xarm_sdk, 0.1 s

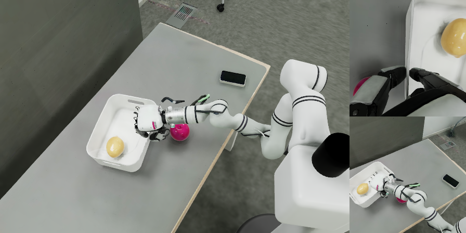R 383 283 99, 16 5 -99, 92 34 17, 2, tips 32 57 146, 30 85 151, 9 70 85, -9 71 80, -29 73 76. Camera -12 687 1143, 30 -43 -85, -83 -56 0
arm.set_servo_cartesian([383.0, 282.9, 98.9, 170.4, 0.5, 110.3])
arm.set_gripper_position(21)
arm.move_thumb(31.7, 57.3, 145.7)
arm.move_index(29.9, 85.5, 150.7)
arm.move_middle(9.5, 70.2, 85.2)
arm.move_ring(-8.9, 70.6, 80.2)
arm.move_little(-29.1, 73.4, 76.5)

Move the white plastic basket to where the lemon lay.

arm.set_servo_cartesian([363.4, 304.5, 101.1, 170.0, -0.1, 104.7])
arm.set_gripper_position(0)
arm.move_thumb(31.7, 57.4, 145.6)
arm.move_index(29.9, 85.6, 150.8)
